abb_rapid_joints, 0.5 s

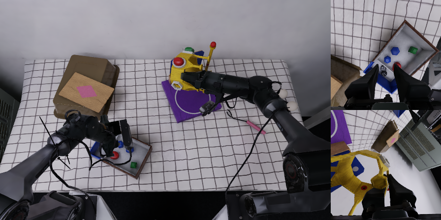R joints 6 94 -62 88 55 108, 383 -76 264, 42 86 -29, -60 50 62, 5. L joints -22 80 -42 -13 46 63, 224 170 99, 12 -19 -98, -97 -23 -7, 37. Camera 0 3 850, 41 -2 -91, -1 -100 1
T_ROB_R: MoveAbsJ [6.4,93.6,-61.5,88.0,55.0,107.9], vmax, fine, tool0;
T_ROB_R: g_MoveTo 4.8;
T_ROB_L: MoveAbsJ [-22.2,79.5,-41.8,-13.3,45.6,63.2], vmax, fine, tool0;
T_ROB_L: g_MoveTo 36.5;

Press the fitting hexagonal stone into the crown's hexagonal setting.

T_ROB_R: g_MoveTo 0.0;
T_ROB_L: MoveAbsJ [-23.2,89.0,-40.7,-13.4,40.3,64.8], vmax, fine, tool0;
T_ROB_L: g_MoveTo 35.9;
